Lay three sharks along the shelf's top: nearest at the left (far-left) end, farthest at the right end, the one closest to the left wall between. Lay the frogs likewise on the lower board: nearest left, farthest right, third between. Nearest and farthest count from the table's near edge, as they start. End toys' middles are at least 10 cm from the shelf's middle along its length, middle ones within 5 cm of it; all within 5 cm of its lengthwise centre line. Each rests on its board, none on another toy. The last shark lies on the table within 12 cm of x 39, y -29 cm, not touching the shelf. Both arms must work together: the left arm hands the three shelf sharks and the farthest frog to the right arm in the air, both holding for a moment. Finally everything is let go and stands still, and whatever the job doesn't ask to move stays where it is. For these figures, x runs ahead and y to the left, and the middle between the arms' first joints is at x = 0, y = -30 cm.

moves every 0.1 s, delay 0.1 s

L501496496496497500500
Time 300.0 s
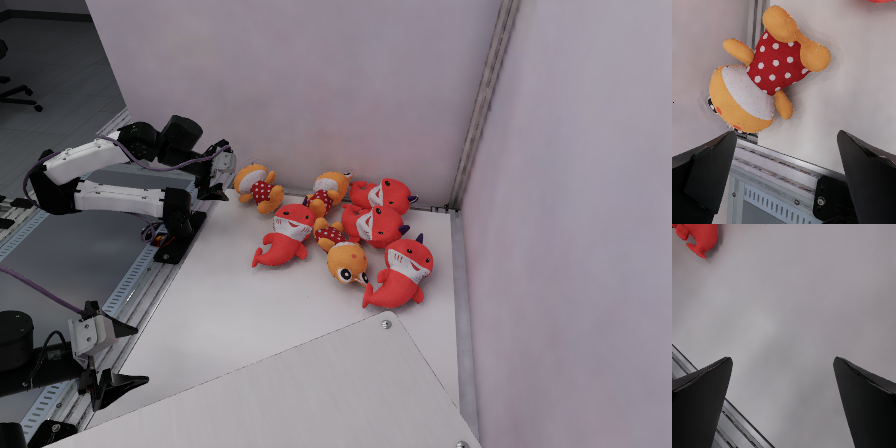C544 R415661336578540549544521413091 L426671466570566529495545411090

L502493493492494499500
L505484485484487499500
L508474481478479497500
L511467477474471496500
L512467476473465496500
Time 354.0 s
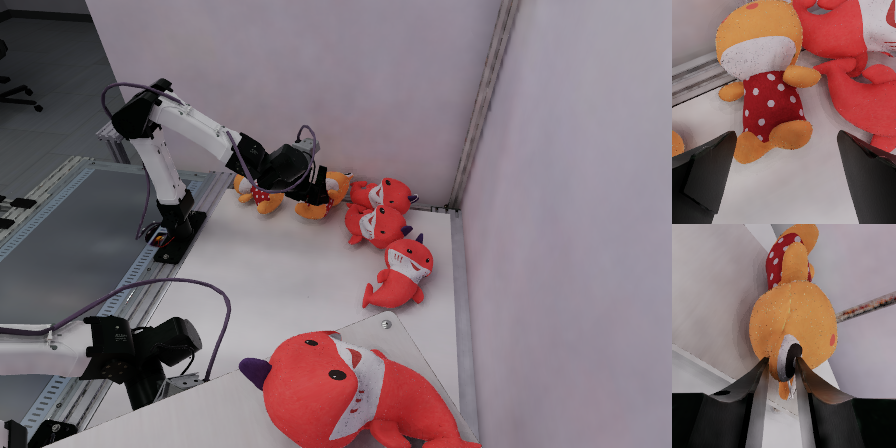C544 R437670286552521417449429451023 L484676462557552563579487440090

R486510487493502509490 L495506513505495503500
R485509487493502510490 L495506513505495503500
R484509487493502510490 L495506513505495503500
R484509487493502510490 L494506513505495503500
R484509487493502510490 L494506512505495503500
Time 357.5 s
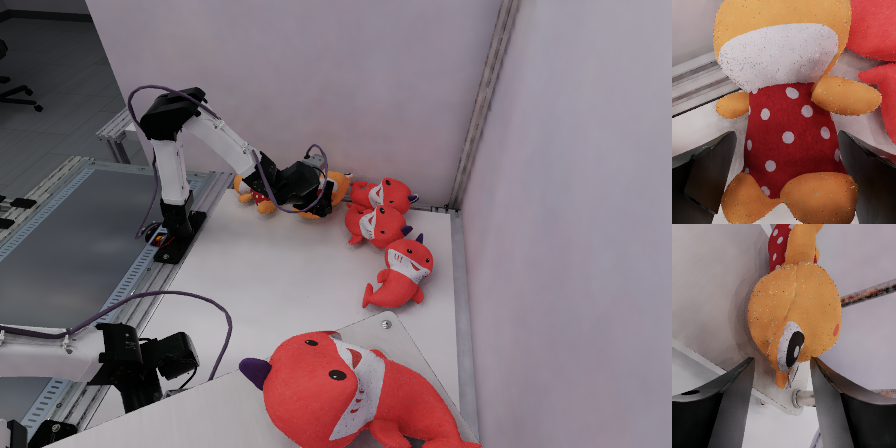C544 R431674283547520414456421457050 L486694472550554568582495444090

R490484522501499497500 L508501494497503498500
R488485519 L506501494497503498500
R490486515 L505501494497503499500
R493487513 L505501494497503499500
R496488509501500497500 L505502494497503499500
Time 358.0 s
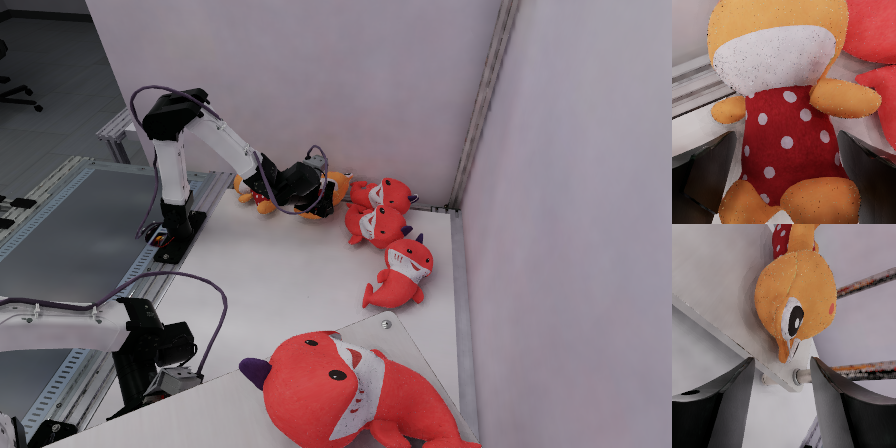C544 R427672290548520415456421457050 L487695472551553568582494443090

R499489507 L504502494497503499500
R502490506 L504502494497503499500
R503491507 L504502494497503500500
R504491507 L504502494497503500500
R504491507 L504502494497503500500
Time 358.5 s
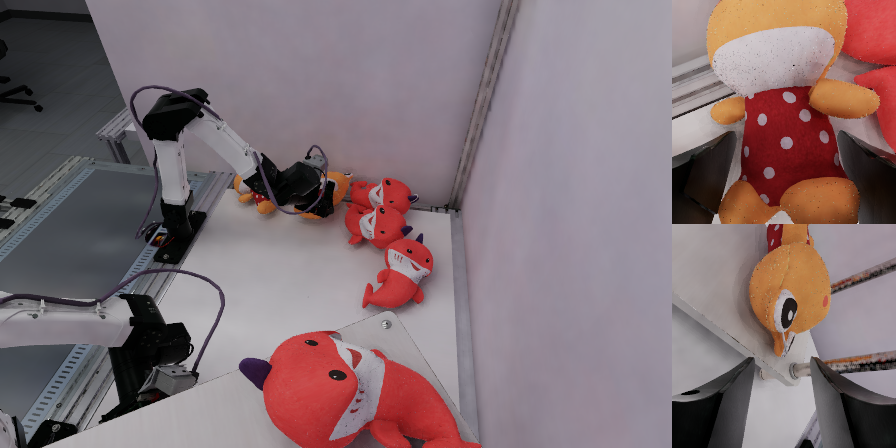C544 R426672290547520414454422457050 L487694472551553568582494443090

R505491507 L504502494497503500500
R505491508 L504502494497503500500
R505491508 L504502494497503500500
R505491508 L503502495497503500500
R505492508 L503501496
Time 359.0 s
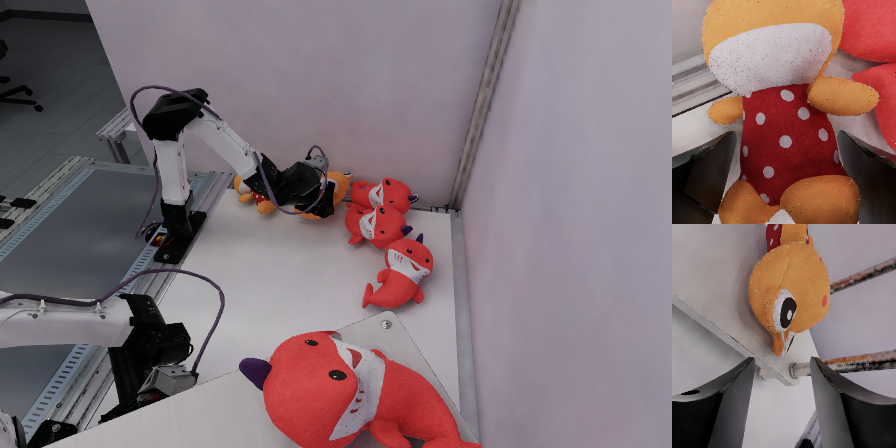C544 R426671290547520414454422457050 L487695471552554567581493442090

R505492508 L502500497
R504493506
R503494504
R503495504
R503495504
R503495504
R503495504
R503495504
R502495504
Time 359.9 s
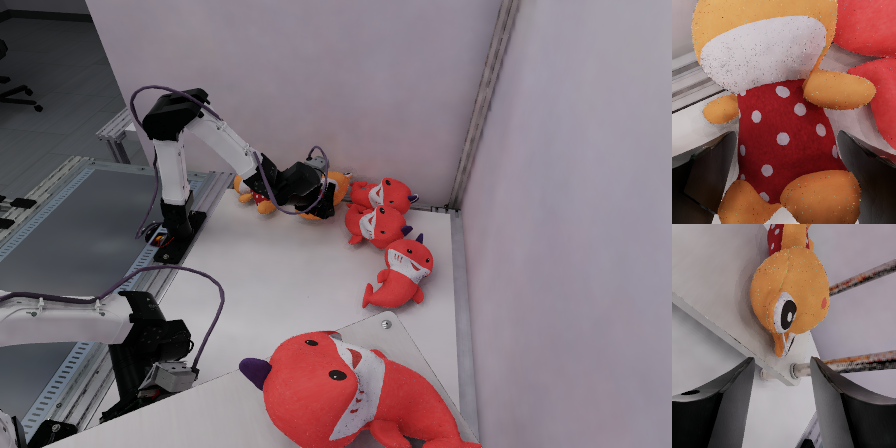C544 R426670291548520415454423456050 L488695471553555565580492441090

R502496502
R501498501
hold
hold
hold
R500496504506500499500 L501499500500499500460
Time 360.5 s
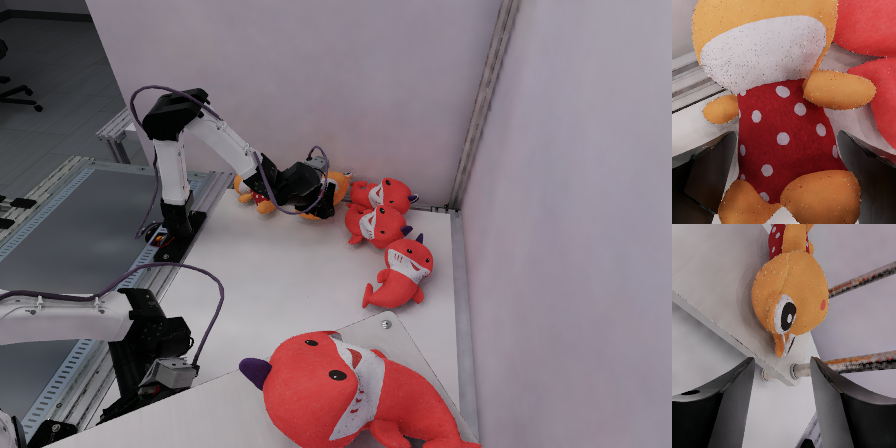C544 R427670292549520415454423456050 L488695471553555565580492441090

R498494508512500498500 L501499500500499500460
R497489519525497497500 L501499500500499499460
R497484529537494495500 L500499501500499500460
R497478540545486496500 L500499501500499499460
R498477546547479498500 L500499500501499499460
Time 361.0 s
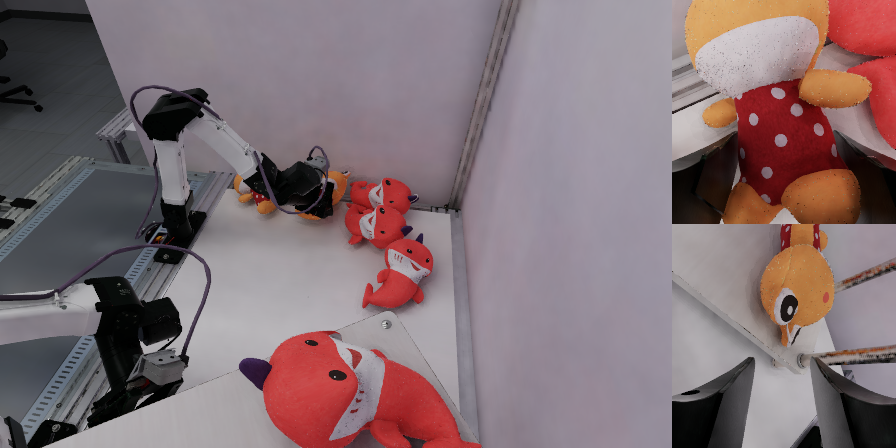C544 R425666296551536422453436439050 L488695471553555565580493441079

R498476552543469500500 L500490500
R498475555539462499500 L500480500
R498470558534455496500 L500459501
R497465559530451492500 L500438501
R495461557525448486500 L503422482499507497490
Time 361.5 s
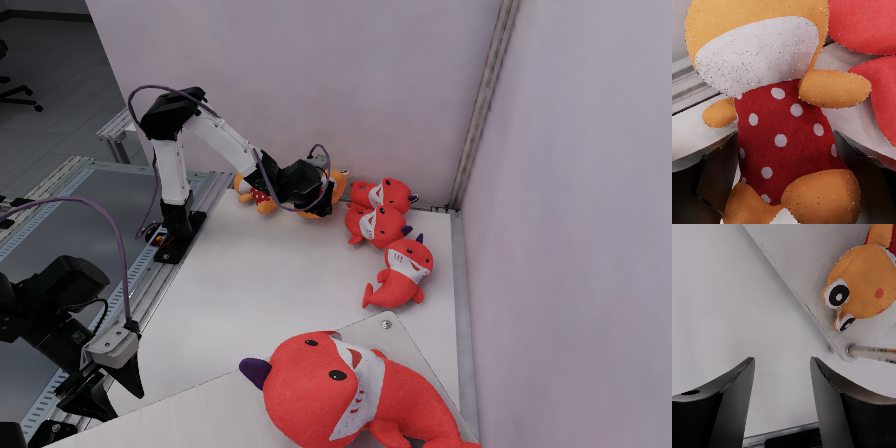C544 R421654311572562470479479405050 L487692471551556565580495441079

R492459557520447482500 L503419463497515499490
R491463553515451480500 L501438438496526503490
R491465550511455479500 L500459418496534507490
R495471542508464480500 L497480408497539509490
R497475535506471482500 L497489406497540508490
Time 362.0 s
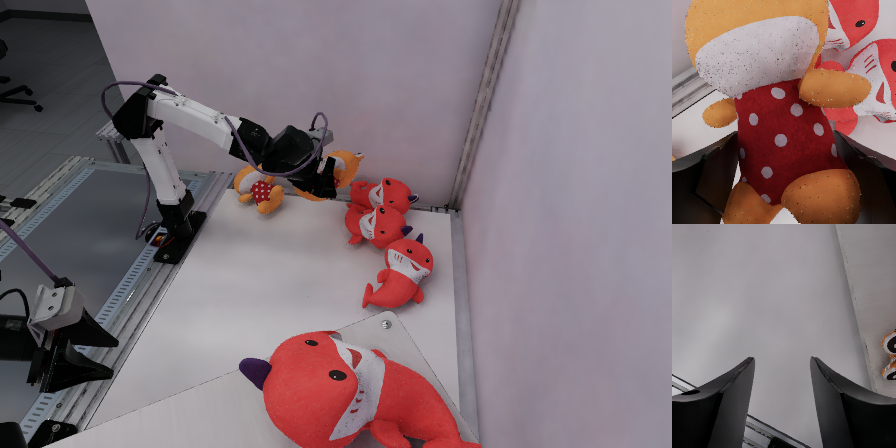C544 R415640324583549526529501404050 L491666452567557548564489424079

R501482527505480486500 L496489405496541505490
R504486521504486489500 L498486404495541501490
R505490517504491492500 L497485403495540499490
R506492513504494493500 L495486401495540497490
R506492512504495493500 L494488400495540495490
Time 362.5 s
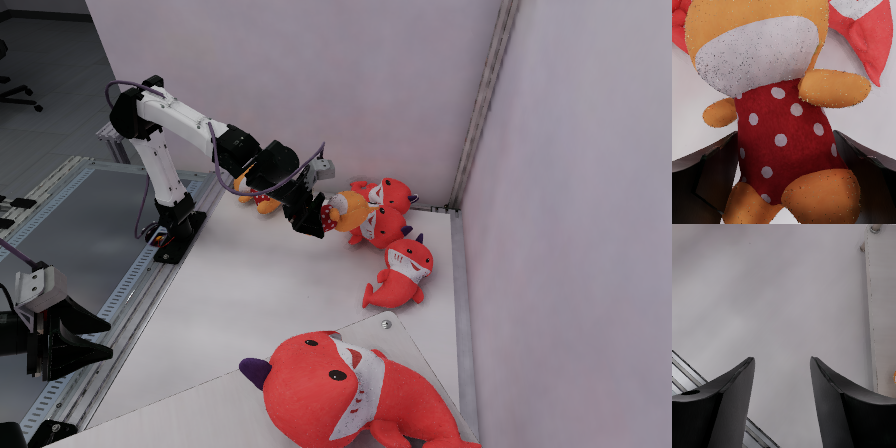C544 R413636329581541542546500411050 L489664416576564507519488403079

R507493511504496493500 L492488399494540494490
R507492510504497493500 L490485399493539491490
R507492510504497494500 L489481397491539490490
R507492510504497494500 L486479397490538487490
R507492510504497494500 L484477396489537486490
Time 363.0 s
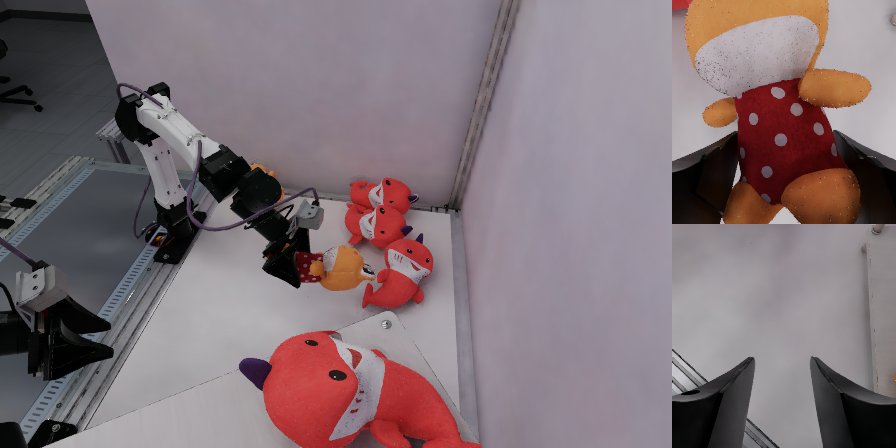C544 R413637329581541542547499412050 L482665380571563468472484405079

R507492510504497494500 L480477397488536485490
R507492510504497494500 L478475397487536484490
R507492510504497494500 L476474398485535483490
R506492509504497494500 L474473398484534482490
R506492507504498495500 L472474398483532481490
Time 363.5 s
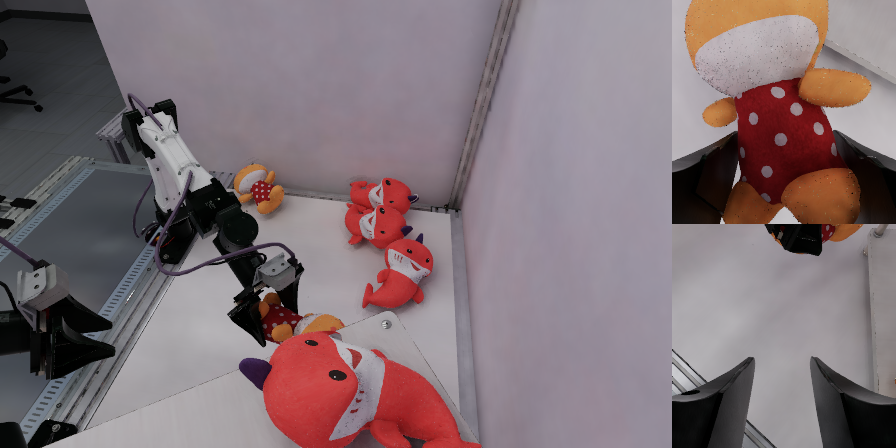C544 R413637330581540543548499412050 L472665345555554436433482428079

R504490506504499495500 L470474398482531480490
R504490505504499496500 L472477398481528480490
R503491504503500496500 L475480399480526480490
R504492502503500496500 L486487410481519482490
R503492502503500496500 L494494423483514485490
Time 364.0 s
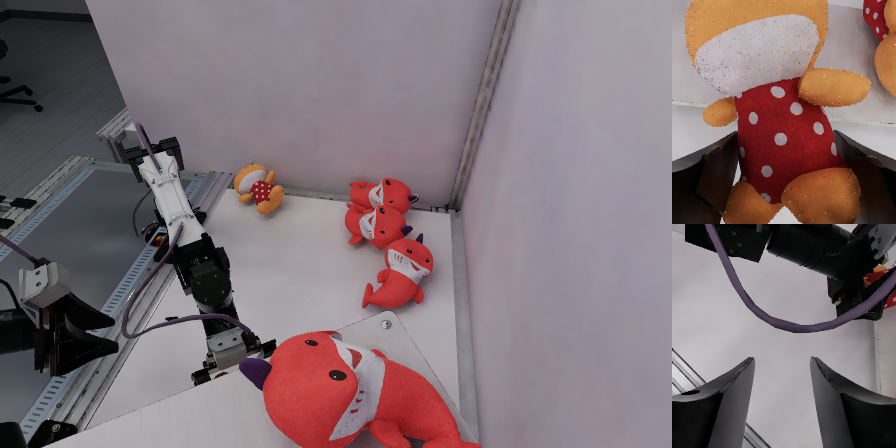C544 R414636331580539545549499413050 L461668308536537414411487457079

R503492502503500497500 L502498445487508489490
R503493503503500497500 L505498460489505492490
R503493503503500497500 L506495474490503493490
R503492502503500497500 L504491480490502494490
R503492502503501497500 L501493484491502495490
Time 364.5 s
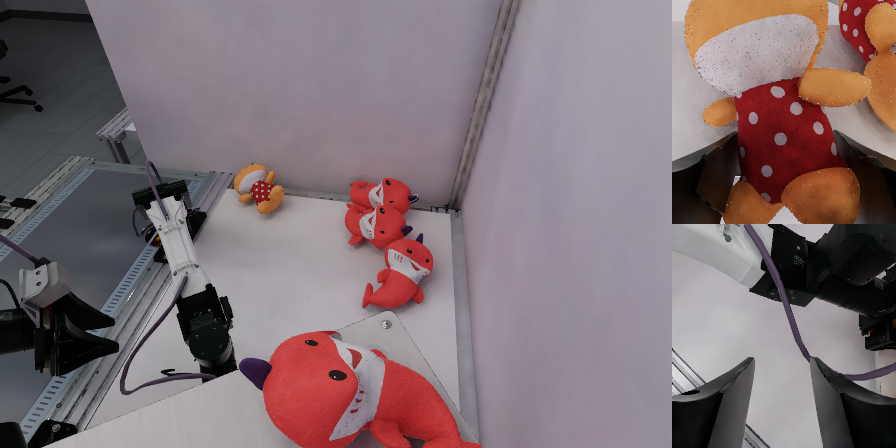C544 R414637332580539545550499413050 L461677291531530410407491465079

R503493502503500497500 L500498486493502496490
R503492502503500497500 L499498489494502497490
R503492502503501497500 L499498492496502497490
R503493503503500497500 L498498494497502498490
R503492502503501497500 L497498494497502498490
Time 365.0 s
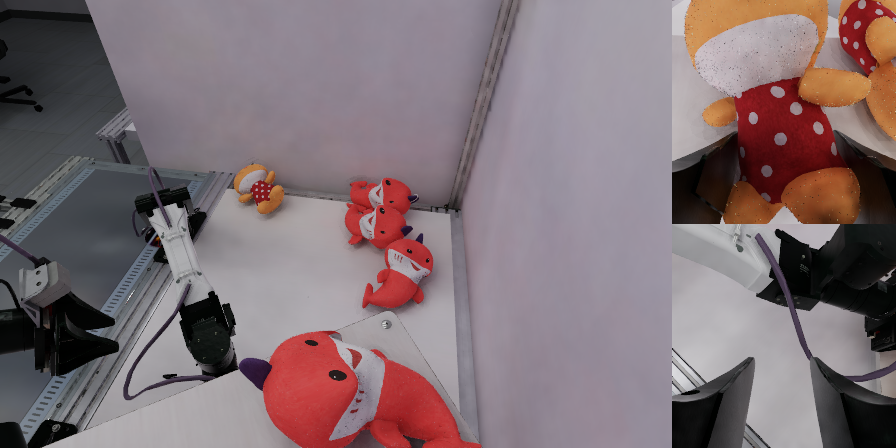C544 R414637332580539546550499413050 L462677289531525408406492466079

R503492501503501497500 L497498494497502498490
R503492501503501497500 L497498494497502498490
R503492501503501497500 L497498494497502498490
R503492501503501497500 L497498494497502498490
R503492501503501497500 L498498495498502498490
R503492501503501497500 L498498497
R503492501503501497500 L498498498
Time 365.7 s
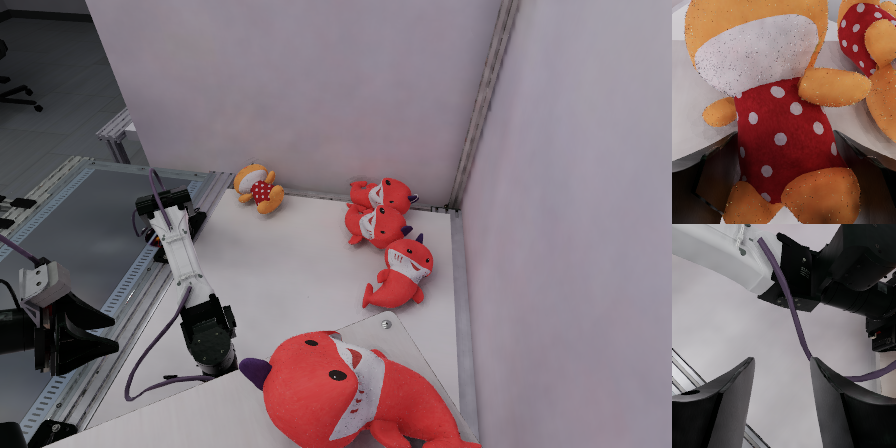C544 R414636332580539546550499413050 L463677288531523408406492466079

R503493502503501497500 L498498499
R503495501502501498500 L498498499
R502497501 L498498499
R501499500 L498498499
L498498499
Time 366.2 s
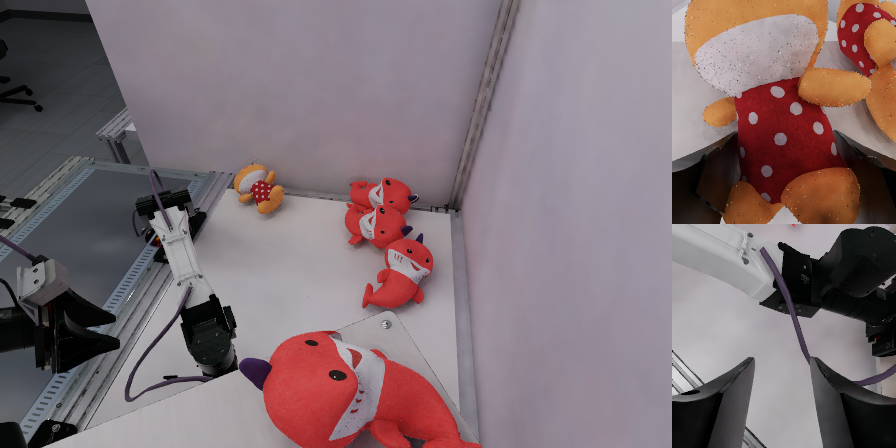C544 R414635332581536546550500413050 L463676288531522408406493467079

L498498499
L498498499
L499498499
L499498499
L499498499
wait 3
L499499500500500500514
L499499500500500500513
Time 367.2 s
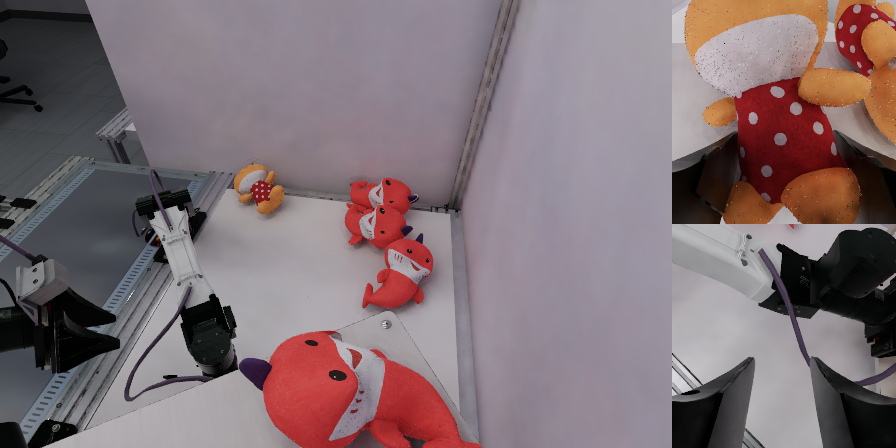C544 R415635332581536546549499413050 L462676288530522407406493467079

L500500500500500500512
L500500500
hold
hold
L500491506
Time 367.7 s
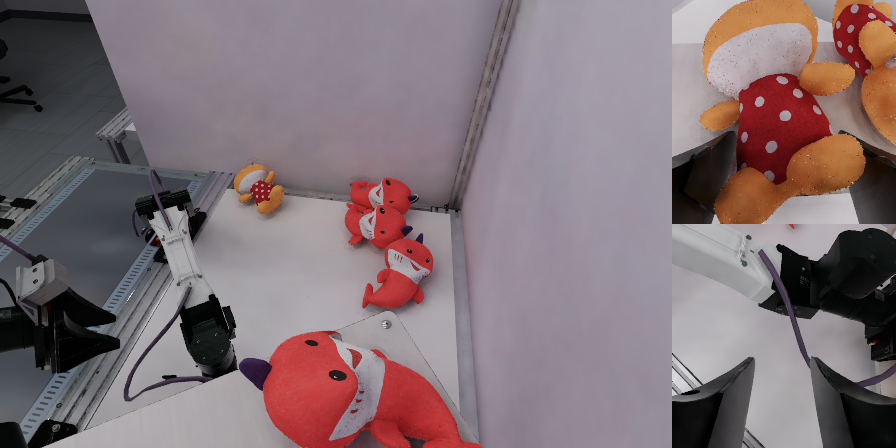C544 R415635332581536546549500413050 L462676288530522407406493468090

L498483511
L496466522
L493449533
L496431551501497505500
L500419564502494509500
L511435582506487520500
L519461595512481530500
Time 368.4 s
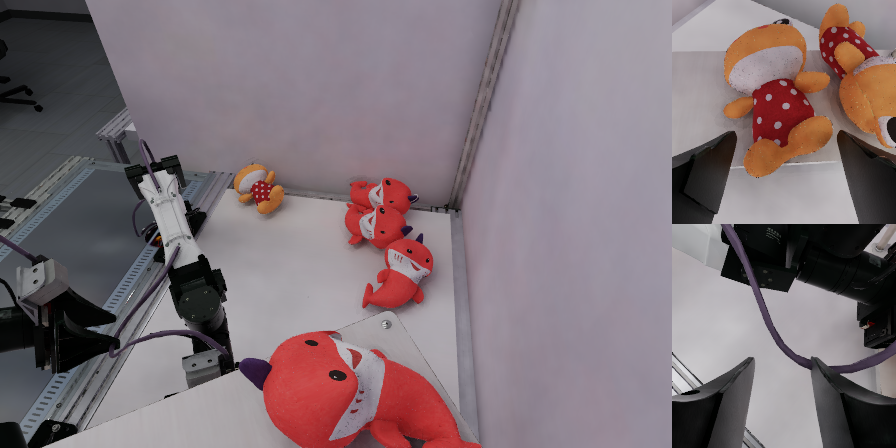C544 R415635332581536546549500413050 L459658299530524408406490467090

L520493603516475540500
L516516606519472546500
L509526607518468548500
L504524608516465547500
L500517608514461544500
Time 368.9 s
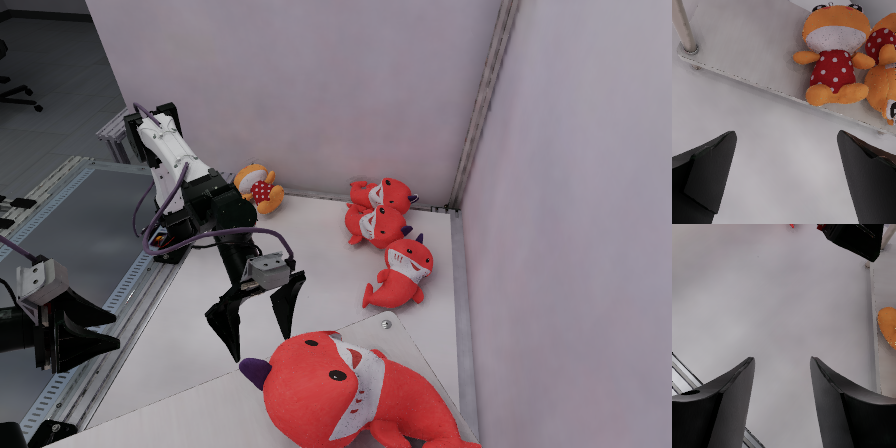C544 R415635332581536546549500413050 L470648333541549423430463439090

L497511607512459541500
L495508606511456538500
L494505605511454535500
L491502604510452532500
L488501603510450530500
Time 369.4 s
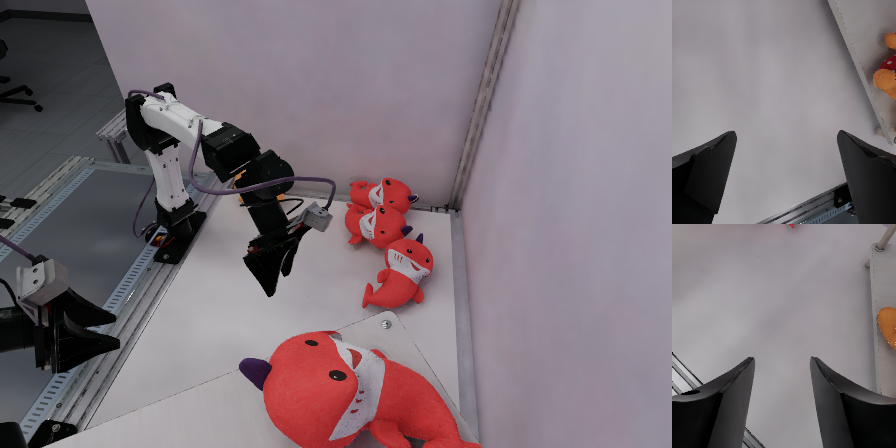C544 R415635332581536546549500413050 L473652369542576451486452413090

L484501602511449527500
L481500601511448526500
L477500600512448523500
L474500600512447522500
L470500599513447520500
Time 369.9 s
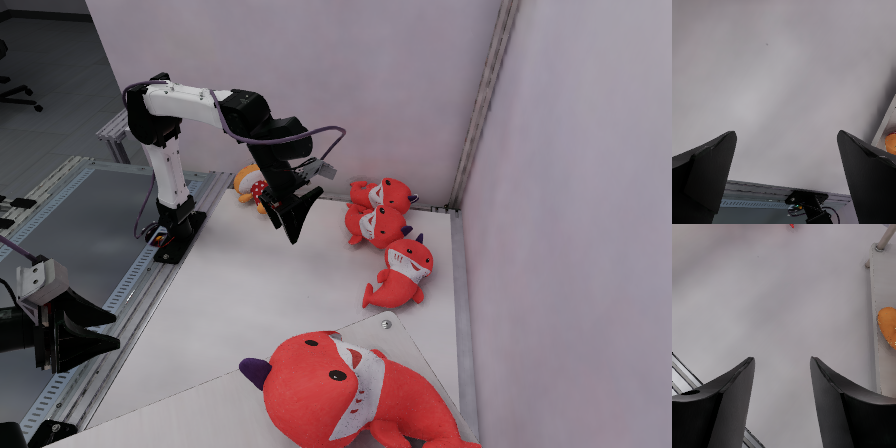C544 R415635332581536546549500413050 L473652403536592483550465421090

L468499597514447518500
L465500596515446517500
L463500595516446515500
L464501594517446512500
L466501594519446509500
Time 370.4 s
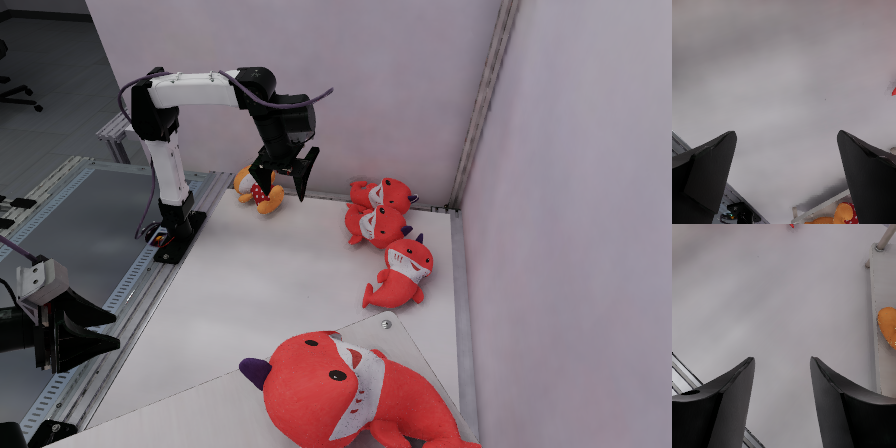C544 R415635332581536546549500413050 L468653436519597512592486464090

L463506594520447508500
L459512594521447509500
L446525587520451514500
L435536578519455519500
L441546558515467518500
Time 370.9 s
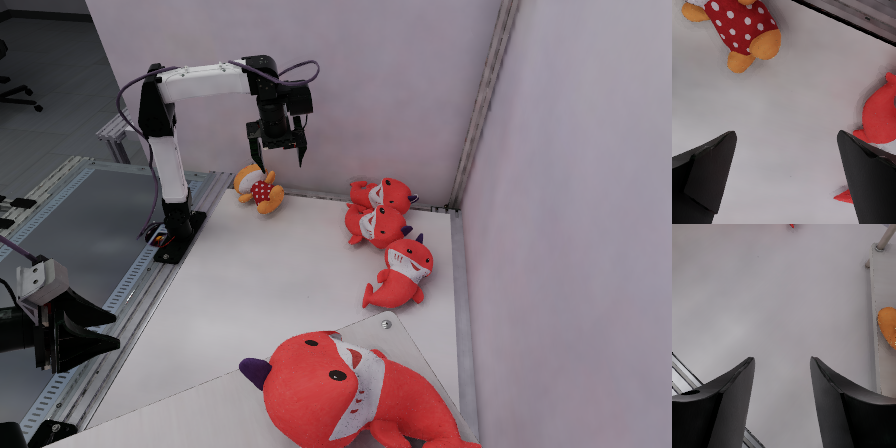C544 R415635332581536546549500413050 L460658469497594534597494525090

L454549541513478514500
L470543525510489508500
L480535516509494504500
L484519513508496502500
L485507511507497502500
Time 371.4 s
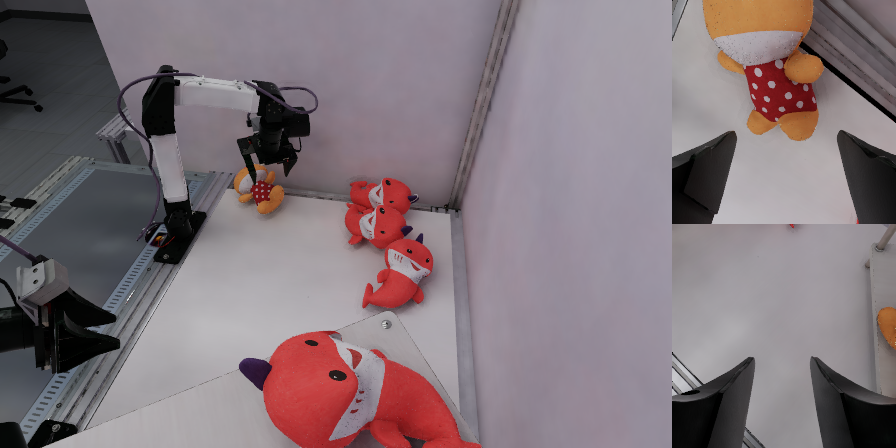C544 R415635332581536546549500413050 L450676480478590538590503544090

L484499509506497503500
L480497508505497505500
L478497507505497506500
L477497506505497507500
L477497506505497507500
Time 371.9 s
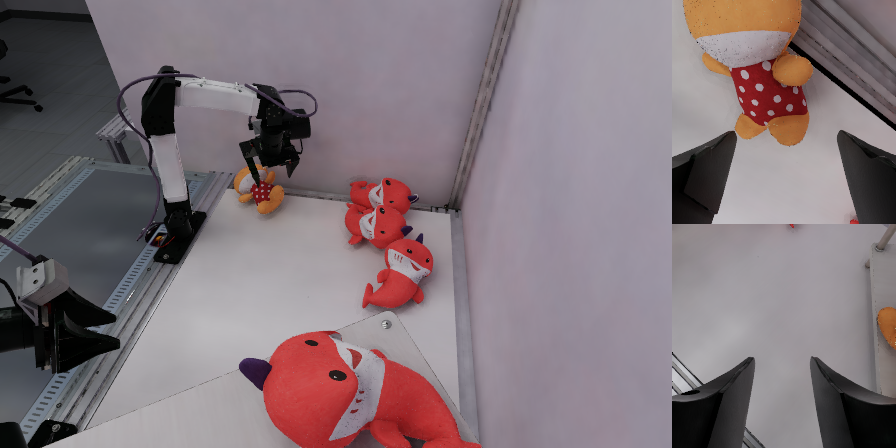C544 R415635332581536546549500413050 L452677481482590539589499545090

L477497506505497507500
L477497506504497507500
L477497506504497507500
L477498505504498507500
L478499503503498507500
L479499502503498507500
L480499502502498507500
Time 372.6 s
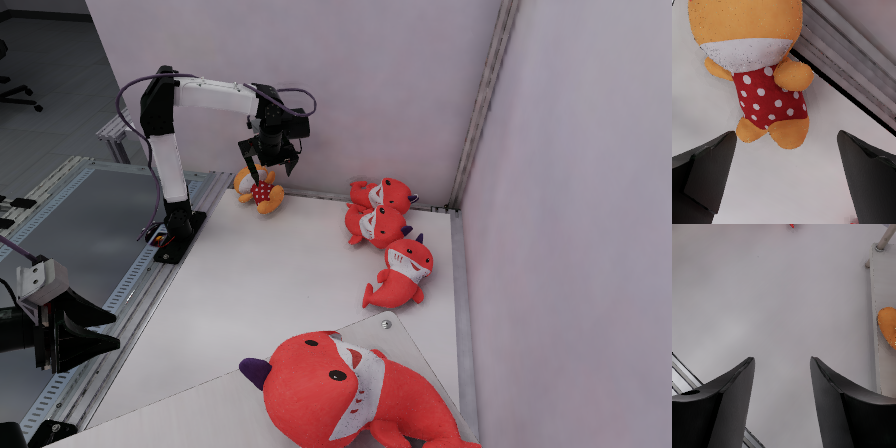C544 R415635332581536546549500413050 L451677482481589541589498546090

L480499502502498507500
L480499502502498507500
L481499502502498506500
L481499502502498506500
L481499502502499506500
L481499502502499506500
L481499502502498506500
L481500502502498507500
L481500502502499507500
L481500502502499507500
L481500502502499507500
L481500502502499507500
L481500502502499507500
L483499502502499506500
L487498502501499504500
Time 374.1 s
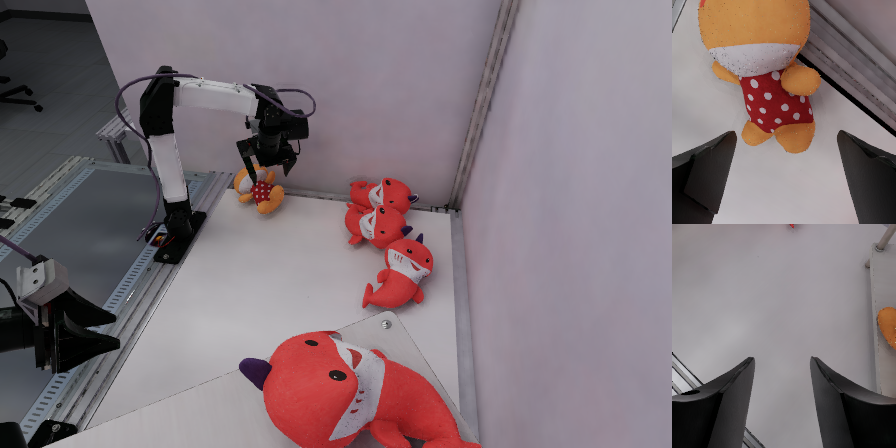C544 R415635332581536546549500413050 L449677482478588541589501546090

L493498502
L496500501
L497500500
L498500500
L498500500
L497511500
L497522500499499501500
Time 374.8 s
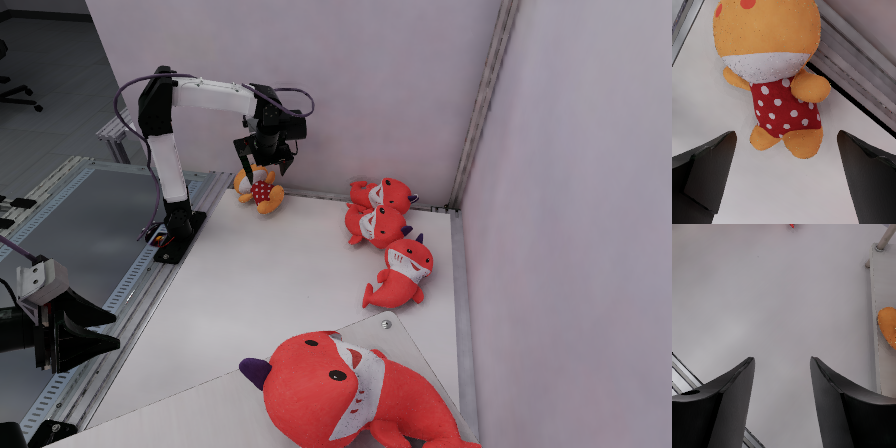C544 R415635332581536546549500413050 L447677482476588542589502546090

L497537501
L502546503
L506545504
L509541505500500497500
L511533505500500497500
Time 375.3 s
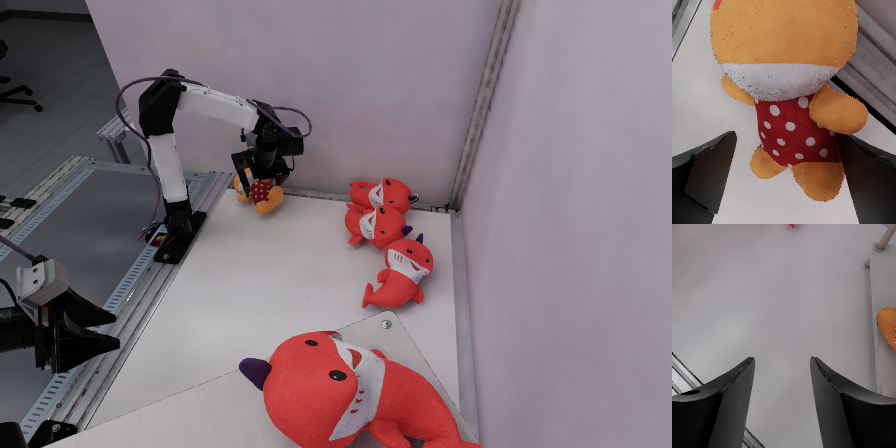C544 R415635332581536546549500413050 L442689482472587541588506547090

L509528504
L508519503
L506513502
L506508501
L504507500
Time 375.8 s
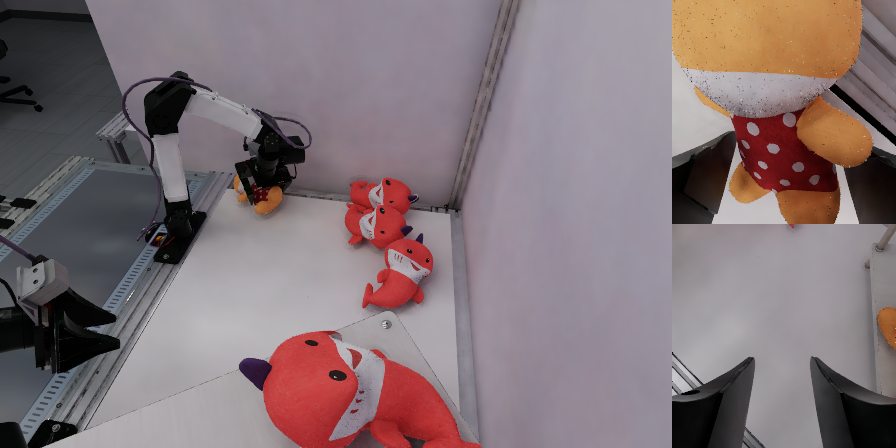C544 R415635332581536546549500413050 L444696483474587541588503548090

L502507500
L502507500
L502507499
L502507499
L502507499
L502507499
L502507499
L502506499
L501504499
L501502499
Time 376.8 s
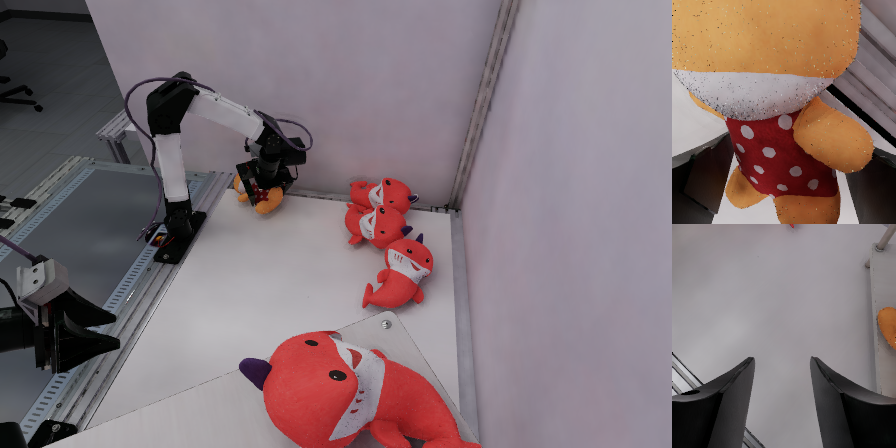C544 R415635332581536546549500413050 L445697483474587541588503548090

hold
hold
R503499503496495497500 L500501499499501500460
R506498506493491495500 L499501499499501500460
R512495511485483488500 L500500499499501500460
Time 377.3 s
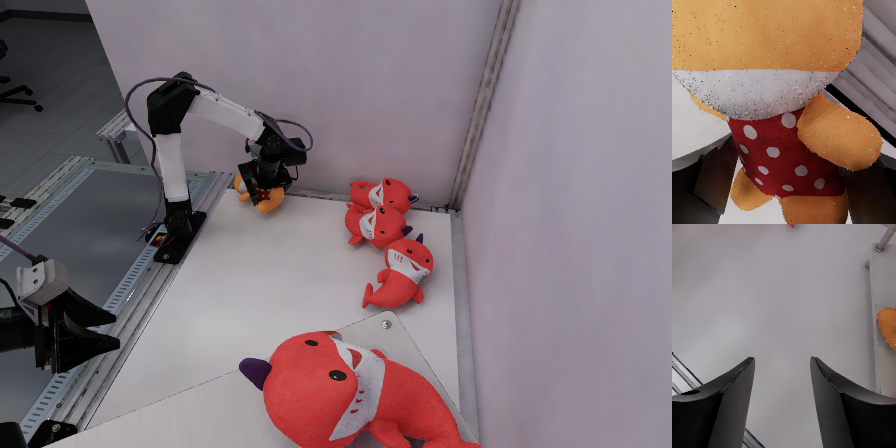C544 R414635332581536547550498414050 L445698483474587541588503548081

R517492516479475483500 L499500499499500500460
R523491520474468477514 L499500499499500500460
R525488524472463472514 L499500499499500500460
R525482525473460467510 L499490497
R524478527475457463500 L499481496
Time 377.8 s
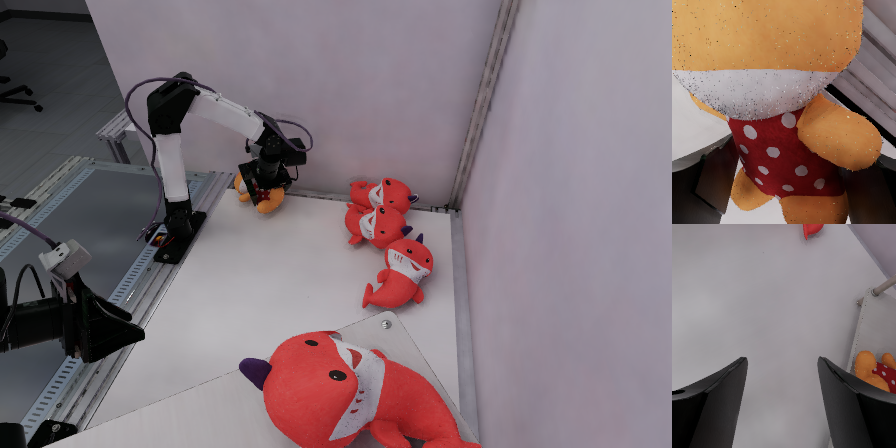C544 R421636337572538559570468436063 L445698483475587541588503547080

R523475527477457460500 L498461493
R523473526479456457500 L498441491
R521472526481457454500 L501421477495509498490
R520472525483457453500 L499412463490517499490
R516471522487461454500 L496423450485530502490
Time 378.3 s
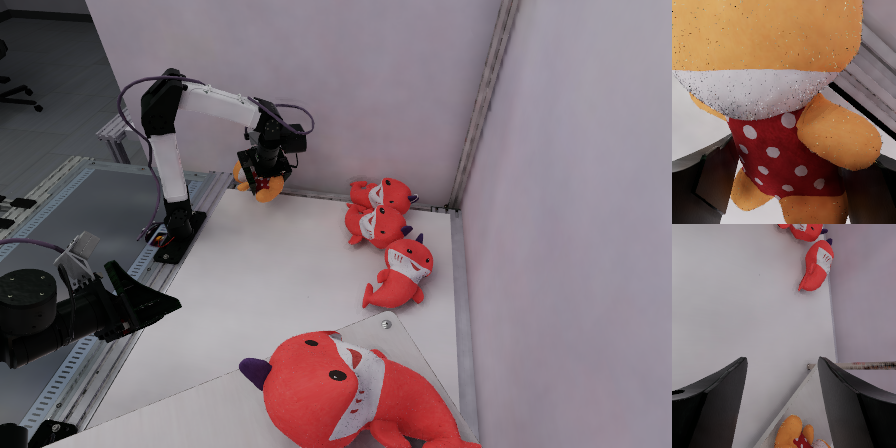C544 R431635344553533578568429484064 L447684481477588541590502544079

R512472519490464457500 L493436444481539505490
R507472515494471463500 L491453445481546506490
R504474512497476469500 L494460447481549505490
R500477509499484478500 L497464451483551502490
R499480506500489485500 L499465453483552500490
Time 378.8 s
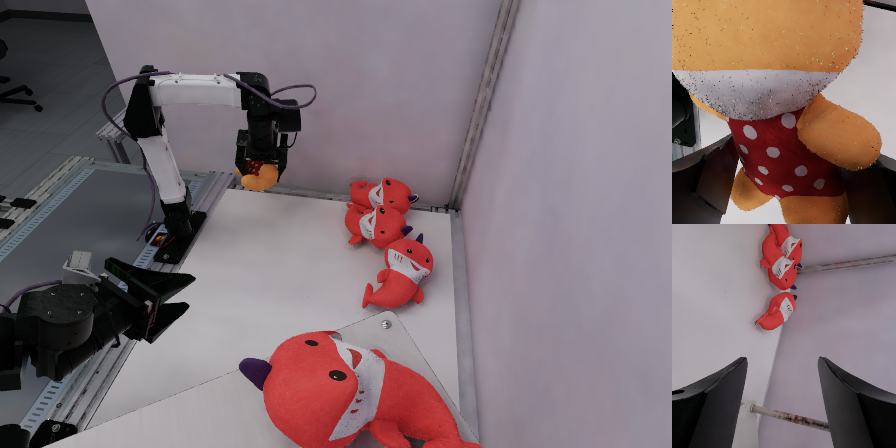C544 R436632349535526590536408513064 L448664464492594532600509497079

R498483503501494491500 L501467455485553498490
R499486501501496495500 L501468456486554496490
R500488500501497497500 L502470457487554494490
R500489500501498497500 L503470458487555492490
R501489500502498498500 L503470459488554491490
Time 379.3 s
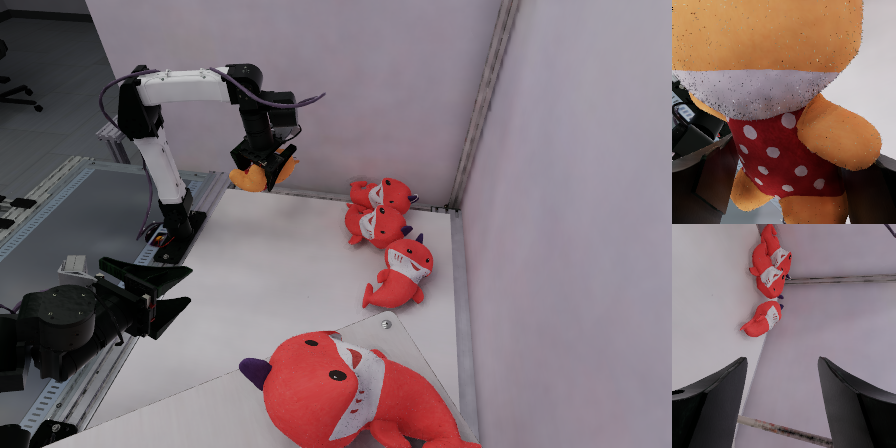C544 R436630350532524592527405515064 L450656449506598517579505439079

R501489499502498498500 L505471459489555489490
R501489499 L505471459490555487490
R501490499 L506471460490555485490
R501491499 L508471460490555483490
R501491499 L509470460490555481490
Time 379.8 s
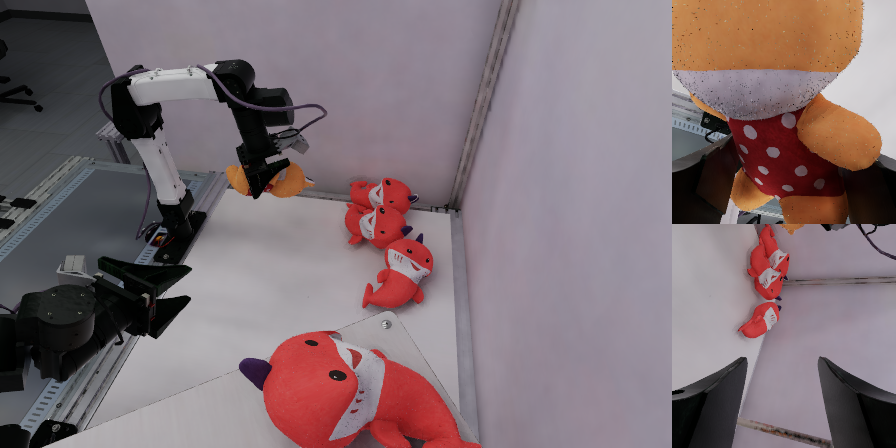C544 R435629351531523592527405515064 L450651437516599499527494404079

R501491499 L510470459490555480490
R501491499 L510470458490555479490
R501491499 L510469457490554477490
R501492499 L510470457490554476490
R501493499 L510469456490554474490
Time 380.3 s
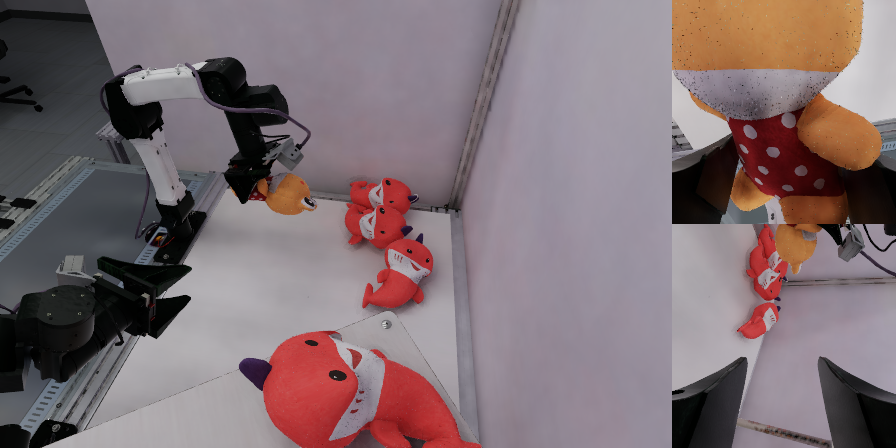C544 R436629350531523592526405515064 L452646425521595480464488407079

R500495500 L510468455490554473490
R500497500 L509467454490554471490
R500497500 L509467453490554471490
R500497500 L508467452489553469490
R501497500 L508467451489553469490
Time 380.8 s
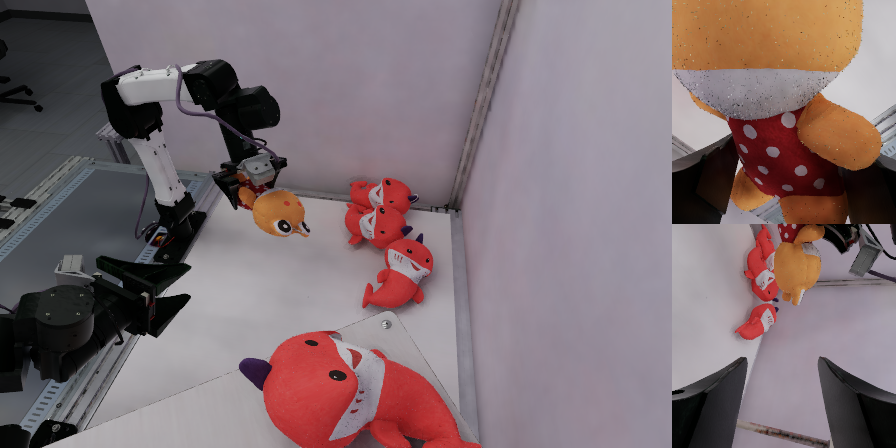C544 R436628350530522593526404514064 L453643412521590462416497446079

R500497500 L507470449489552468490
L505473449489552468490
L504483452489547469490
L502494456489543472490
L501502466489530479490
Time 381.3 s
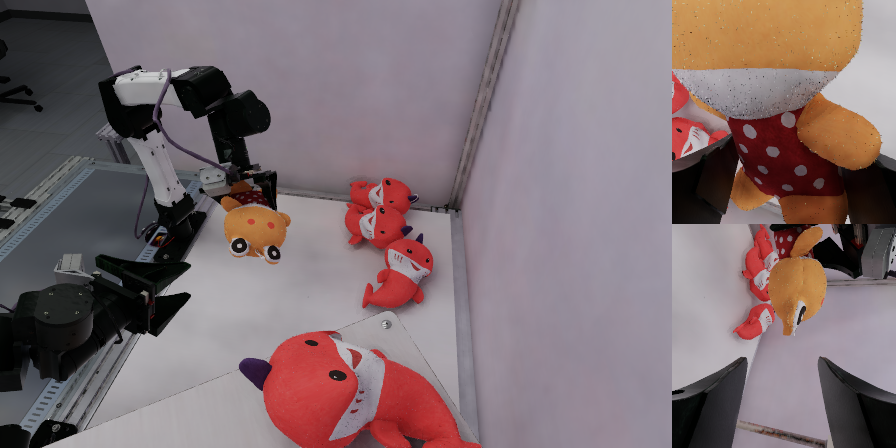C544 R436627350530521593525404514064 L455641399518583447402521499079

L503503473489520485490
L504495479489512489490
L503486481489508491490
L502480483489506492490
L499479484489505493490
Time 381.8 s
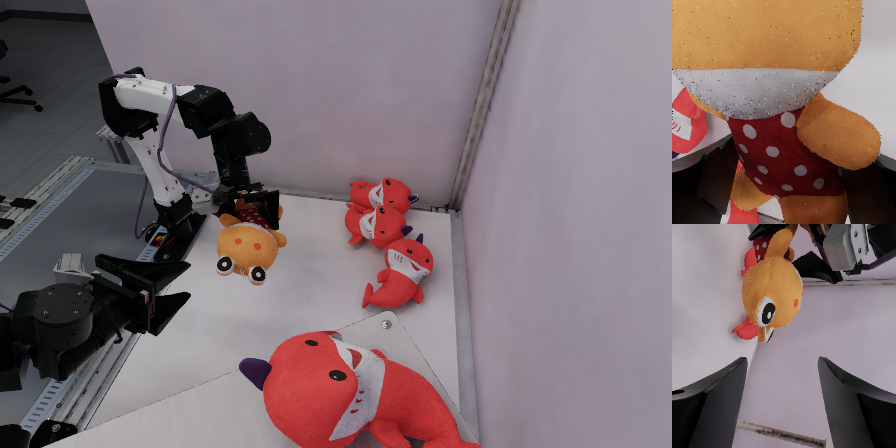C544 R436627350530521593525404514064 L456648396517581443406530515079

L497481485490505495490
L496481486490505495490
L496482486491505496490
L496482486491505496490
L496482486491505496490
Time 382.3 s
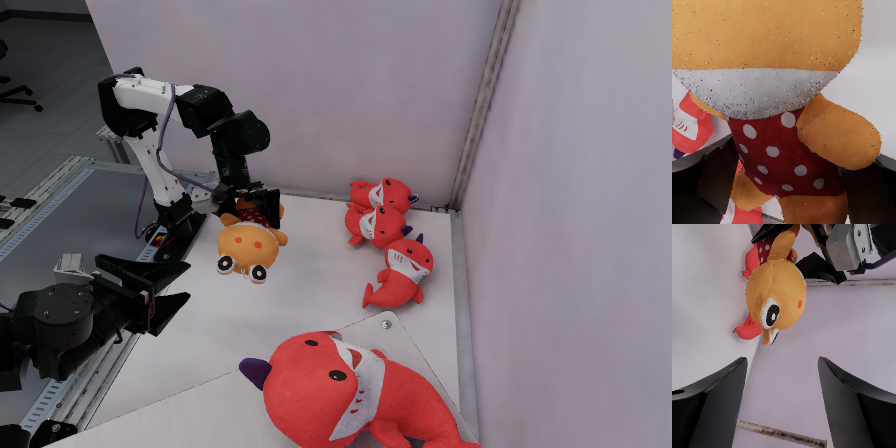C544 R436627350530522593525404514064 L457648395518580442407532515079

L496482486491505496490
L496483486491505496490
L496482486491505496490
L496482486491505496490
L496482486491505496490
L496482486491505496490
L496482486491505496490
L496484487492505497490
L497487490493504498490
L499492494496502499490
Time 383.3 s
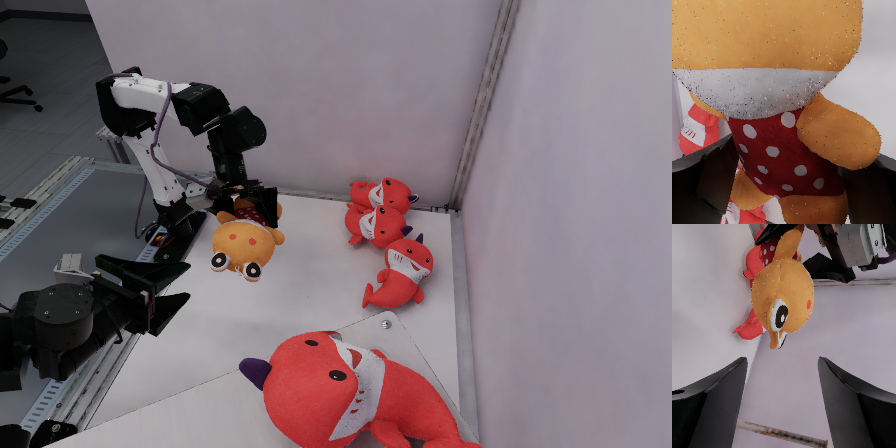C544 R436627350530522593525404514064 L456645393518576438408535516079

L501495496
L501496497
L501496498
L501496498
L501496498
L501496498
R507503505 L501498499
R513506511501499501500 L500501500500500500490
R522511522501498502500
R530514531502498502500
